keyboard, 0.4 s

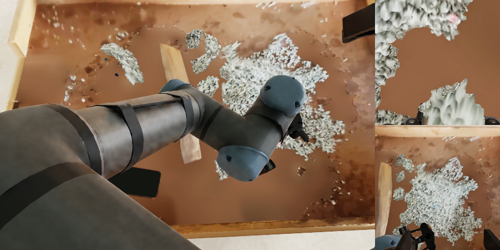R 292 334 333, -3 87 49, 100 -1 8, 88. L 181 744 289, -1 100 0, 48 0 -87, 57. Camera 767, 3 89 46, 100 -3 0

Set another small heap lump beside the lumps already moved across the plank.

L> r3 z17
